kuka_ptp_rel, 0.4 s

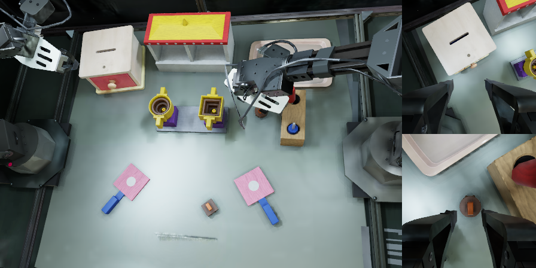R joints -17 4 30 -14 59 115, 128 -169 55, 19 -10 -98, -54 -84 -1, 29. L joints 28 -34 33 16 70 -40, 165 276 231, 39 -18 -90, -42 -91 1, 43. Camera -241 -192 854, 33 20 -92, 7 -98 -18

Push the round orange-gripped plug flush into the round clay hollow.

R: PTP_REL {A1 0.01, A2 1.28, A3 0.97, A4 -0.40, A5 -2.17, A6 0.69}
R: GRIP(29.6)
L: GRIP(43.9)
